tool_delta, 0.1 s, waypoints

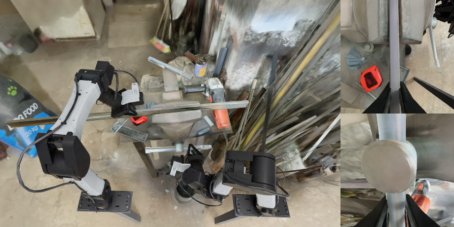R 81 852 335, -16 23 96, 12 -96 25, 21. L -148 693 426, 54 84 4, 10 -2 -99, 10. Camera 892, -1 86 52, 100 1 0

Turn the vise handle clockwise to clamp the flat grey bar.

R513478507496501562479 L501500499500501500490
